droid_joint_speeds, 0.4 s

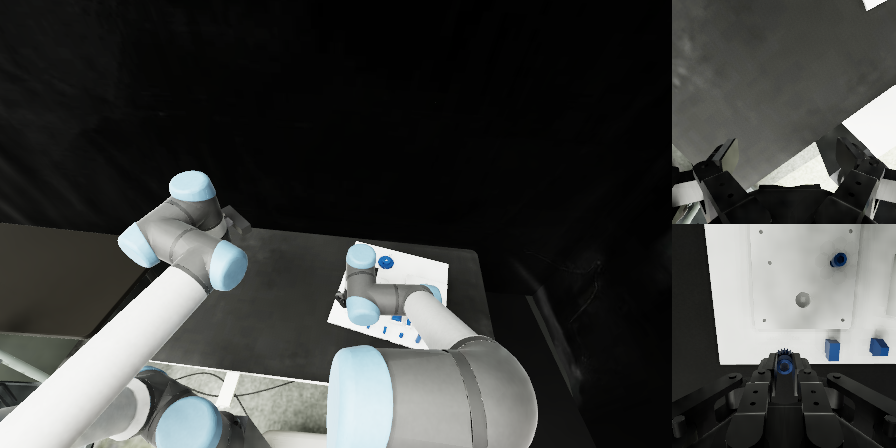R joints -179 -94 136 -132 -90 17, 357 -109 76, 0 0 -100, -27 -96 0, 14. L joints -204 -117 115 -90 -89 18, 336 247 307, 3 0 -100, -68 -74 -2, 85. Camera -127 -43 964, 70 1 -71, 3 -100 3

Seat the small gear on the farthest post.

[0.00, 0.04, 0.02, -0.06, 0.00, 0.00, 1.00, 0.00, 0.00, 0.00, 0.00, 0.00, 0.00, 0.00]
